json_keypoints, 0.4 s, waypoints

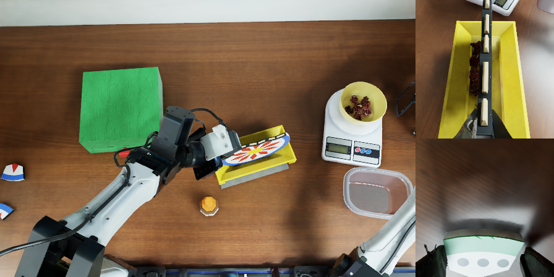R 380 -555 16, -2 1 -100, 50 -87 -1, 53. L 285 1 129, 23 -75 -62, -96 -28 -1, 9. Camera 28 40 906, 35 1 -94, -1 -100 -1
{"right": {"points": [382.4, -555.5, 136.4, 362.2, -523.2, 16.9, 398.5, -586.6, 16.0]}, "left": {"points": [257.6, 91.4, 203.0, 270.7, -3.3, 129.0, 298.9, 5.0, 129.2]}}

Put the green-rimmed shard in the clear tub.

{"right": {"points": [346.3, -517.6, 194.0, 333.2, -487.7, 73.7, 359.9, -549.5, 74.3]}, "left": {"points": [257.6, 91.3, 203.1, 275.2, -2.0, 129.1, 294.4, 3.6, 129.2]}}
